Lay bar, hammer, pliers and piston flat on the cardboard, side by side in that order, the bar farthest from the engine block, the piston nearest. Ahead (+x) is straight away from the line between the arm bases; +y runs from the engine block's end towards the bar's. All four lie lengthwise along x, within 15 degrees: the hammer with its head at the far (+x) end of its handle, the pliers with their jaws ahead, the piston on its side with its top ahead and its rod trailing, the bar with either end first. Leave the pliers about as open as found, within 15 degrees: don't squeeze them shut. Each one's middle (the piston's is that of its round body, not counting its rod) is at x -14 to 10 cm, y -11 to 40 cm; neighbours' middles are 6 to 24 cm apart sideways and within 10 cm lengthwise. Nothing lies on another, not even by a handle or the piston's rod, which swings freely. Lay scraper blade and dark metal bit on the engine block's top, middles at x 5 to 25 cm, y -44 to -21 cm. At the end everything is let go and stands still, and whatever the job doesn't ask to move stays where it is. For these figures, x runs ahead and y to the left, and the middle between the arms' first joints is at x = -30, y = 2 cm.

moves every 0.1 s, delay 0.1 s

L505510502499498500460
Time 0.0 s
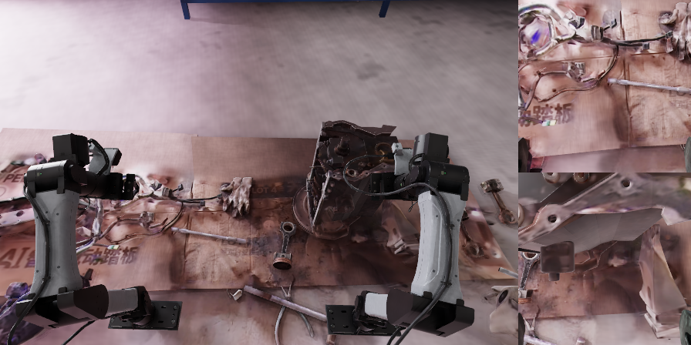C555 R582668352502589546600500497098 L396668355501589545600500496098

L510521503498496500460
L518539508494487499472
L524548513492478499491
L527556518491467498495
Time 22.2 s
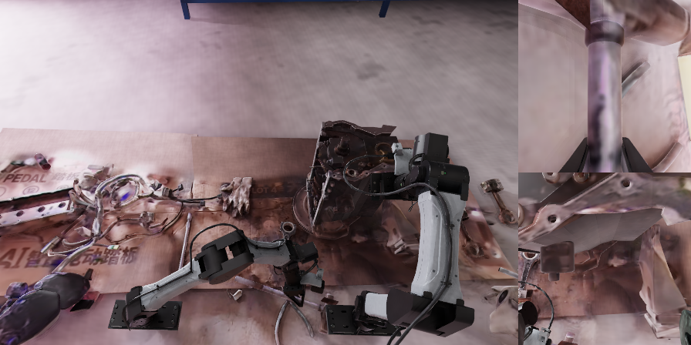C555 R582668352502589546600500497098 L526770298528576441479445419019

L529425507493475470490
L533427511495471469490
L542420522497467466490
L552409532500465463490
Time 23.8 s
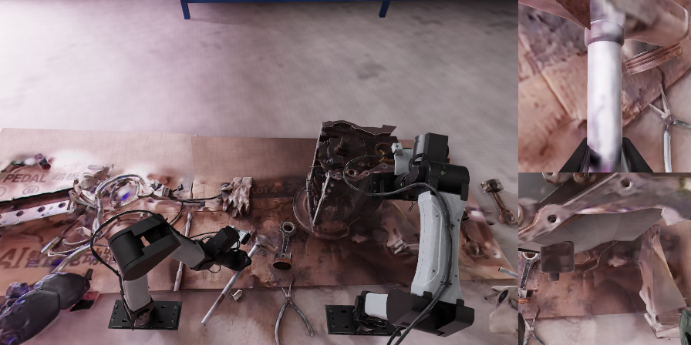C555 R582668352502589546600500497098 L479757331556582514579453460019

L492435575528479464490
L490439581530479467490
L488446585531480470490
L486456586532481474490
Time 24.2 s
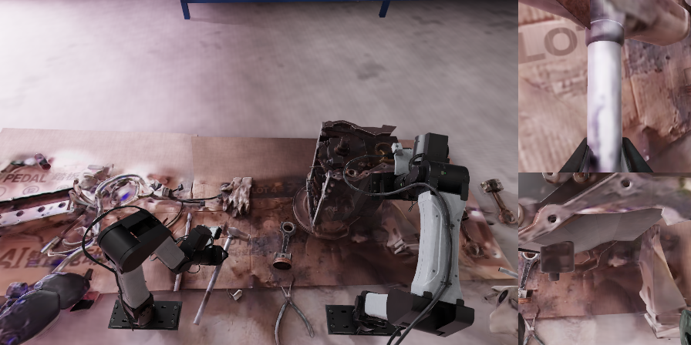C555 R582668352502589546600500497098 L458761340551581531586453482019

L490466579531485477490
L495471573531489480490
L511471563531496481490
L523470558532501481490
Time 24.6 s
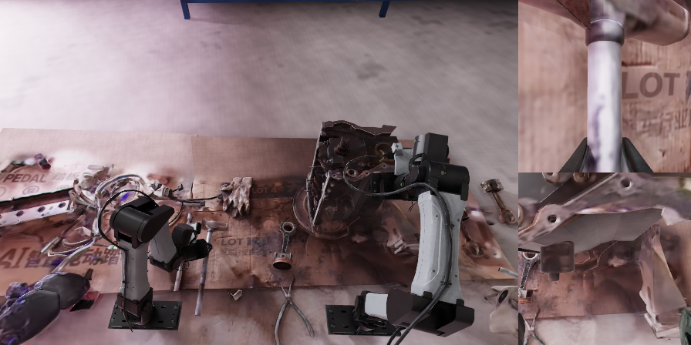C555 R582668352502589546600500497098 L442771349541581541588453504019

L533462558534504480490
L535460558534504481490
L533458551531504483490
L531458547529504484490
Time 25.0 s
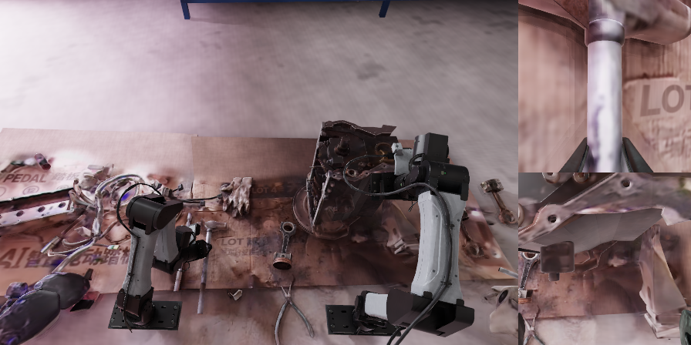C555 R582668352502589546600500497098 L442776352543578545587451502019

L525467537523503487490
L521477530518502489490
L515488519511501493490
L510500509504500496490
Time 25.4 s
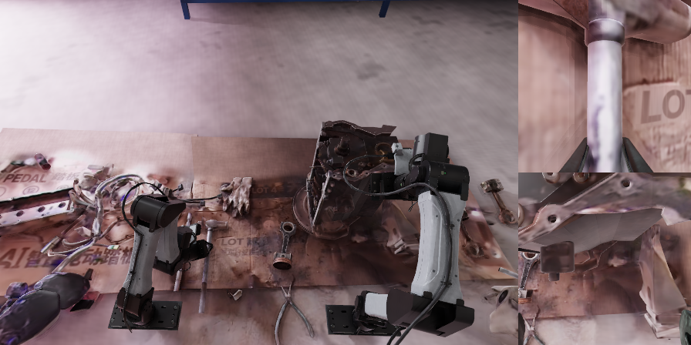C555 R582668352502589546600500497098 L442777353544576547587450501019

L509498510503499496514
L509496511504499495513
L509493511504499495511
L507493510504499496500
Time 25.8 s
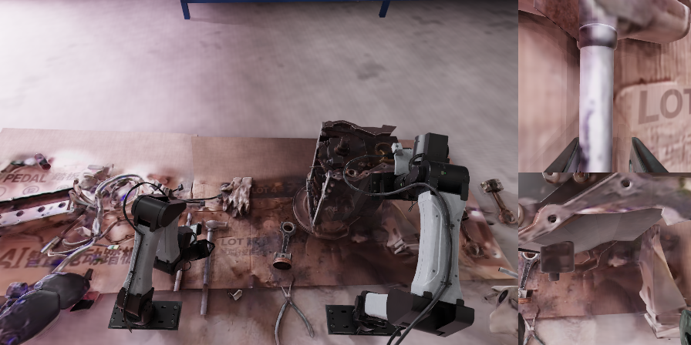C555 R582668352502589546600500497098 L443777353545576547586449500031

L507494508504499497500
L507494508504499497500
L507494508504499497500
L507494508504498497500
L506494509504498497500
L506494509504498496500
L506494508504499496500
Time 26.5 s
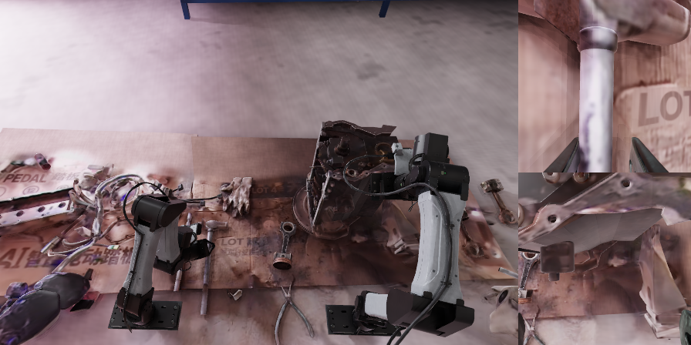C555 R582668352502589546600500497098 L443777354545576547586449500031

L505495506503500497500
L506495506503500497500
L506495505503501498500
L505495505503501498500
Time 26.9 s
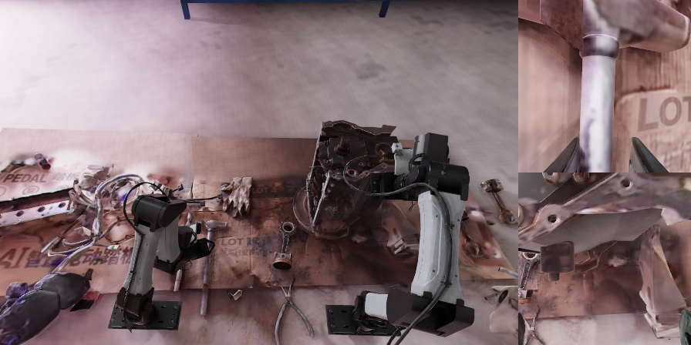C555 R582668352502589546600500497098 L443777354544575548586448502031

L505495505503501498500
L505495504503501498500
L505495504503501498500
L505496504502502498500
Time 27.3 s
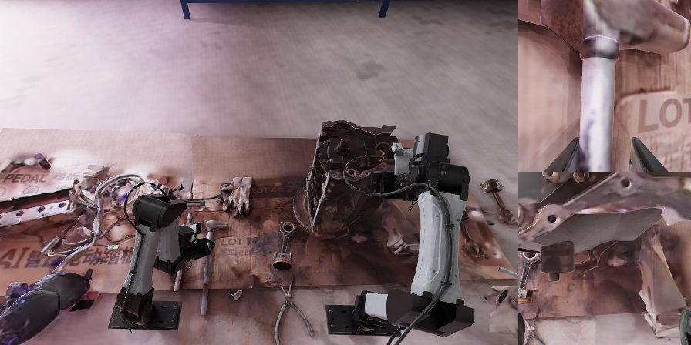C555 R582668352502589546600500497098 L443777355544575549586448502031

L505496504502502498500
L505496503502502498500
L502487501502501498500
L499478498502501498500
L501466491501503499500
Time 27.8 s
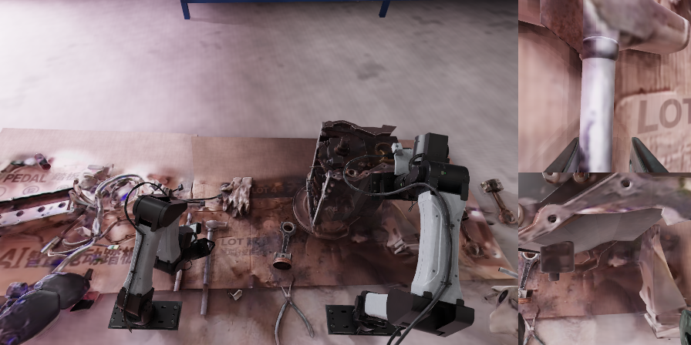C555 R582668352502589546600500497098 L443776355544575549586448502031

L503456484500504501500
L520464470496509507500
L526490447486511518500
L529520428478512527519
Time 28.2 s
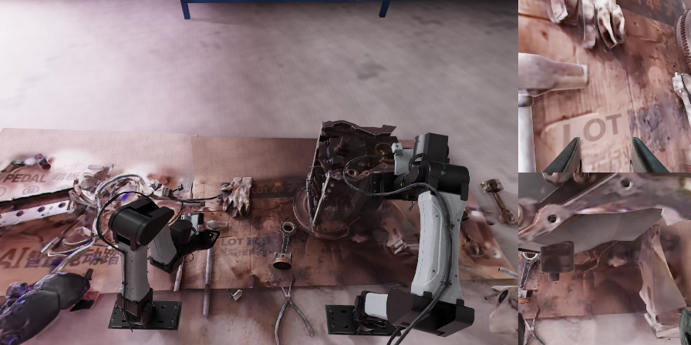C555 R582668352502589546600500497098 L454755356556563555580443484031

L523535426476509534519
L516541431478505537510
L511541436481504538500
L506536439485502538500
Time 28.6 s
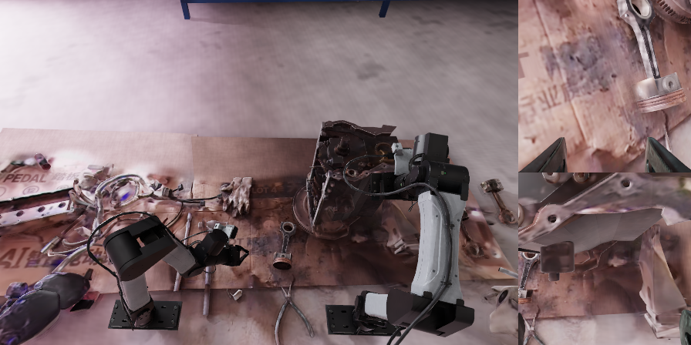C555 R582668352502589546600500497098 L480753335558575532581451469050

L502535442489502538500
L498534442492501540500
L494532444495501541500
L493526448498501541500
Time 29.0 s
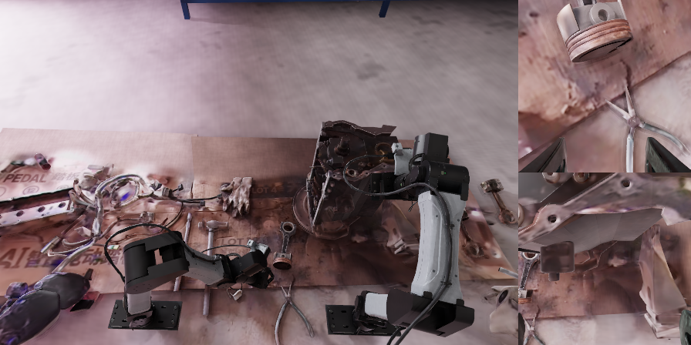C555 R582668352502589546600500497098 L501755314549585518583460460050

L491523452500501541500
L483525462503500541500
L475527470505500541500
L462534487506498538500
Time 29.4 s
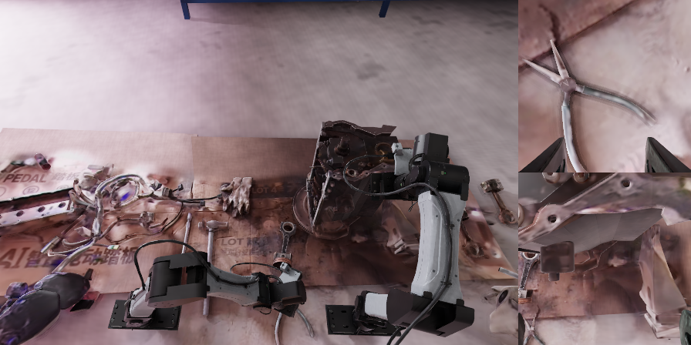C555 R582668352502589546600500497098 L519755294537593509584472453050

L454537500507497534500
L447532512508496529500
L448524517508496525500
L453516520508496521500
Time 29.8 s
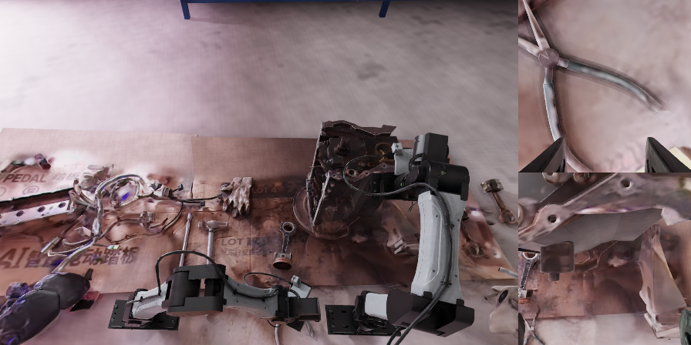C555 R582668352502589546600500497098 L519761287524597508586483451050

L458513519508496519500
L459513519508496519500
L459513519508496519500
L461512517507497517500
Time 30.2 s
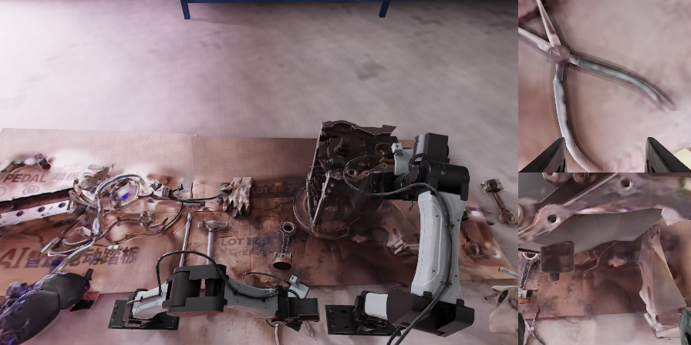C555 R582668352502589546600500497098 L517762287520597510587487452050

L466509513505498515500
L471506509503499513500
L475505506502499511500
L480505504501499509500
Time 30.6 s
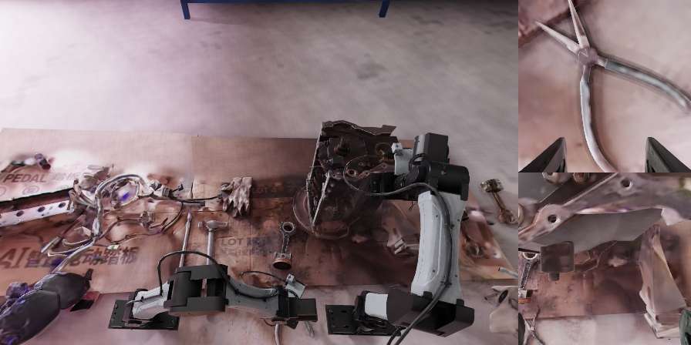C555 R582668352502589546600500497098 L513763290513598514588495453050

L485504501500500506500
L491502500499500504500
L495501499
L497501499
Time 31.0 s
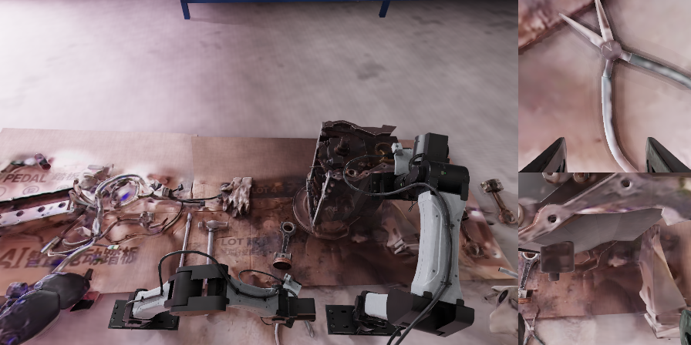C555 R582668352502589546600500497098 L509764291507599515589501454050

hold
hold
hold
L501500498
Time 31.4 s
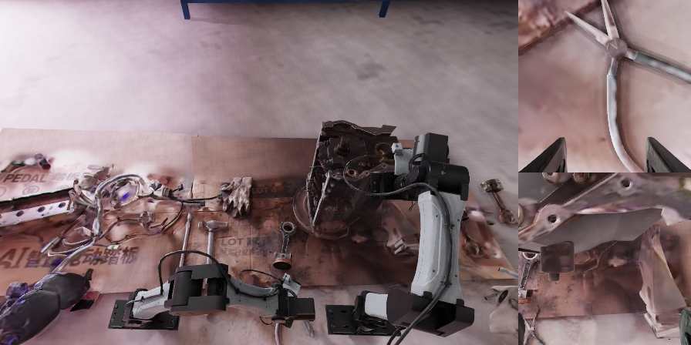C555 R582668352502589546600500497098 L508764291506599515589502454050

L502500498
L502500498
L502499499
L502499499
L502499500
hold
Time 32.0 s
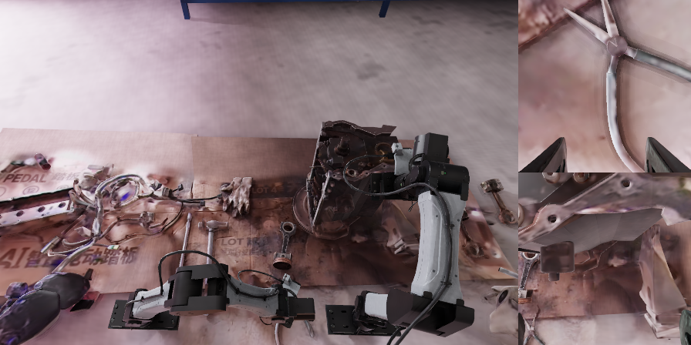C555 R582668352502589546600500497098 L508765291506599515589502454050

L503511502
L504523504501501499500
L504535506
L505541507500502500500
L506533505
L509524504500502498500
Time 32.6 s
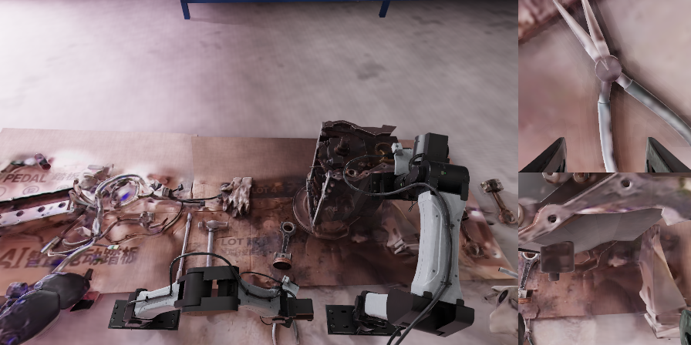C555 R582668352502589546600500497098 L507776292504599514589503454050

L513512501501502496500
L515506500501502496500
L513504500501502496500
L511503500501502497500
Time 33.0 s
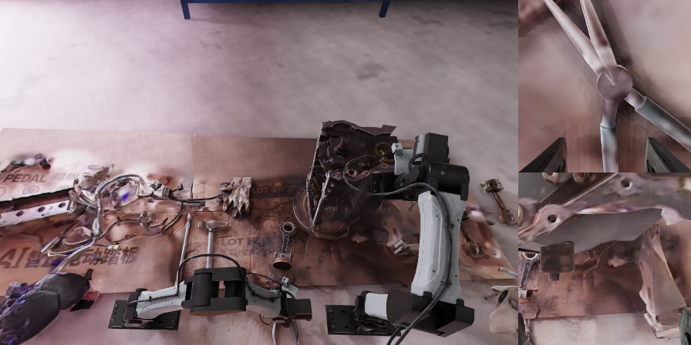C555 R582668352502589546600500497098 L508782293504599514589503454050

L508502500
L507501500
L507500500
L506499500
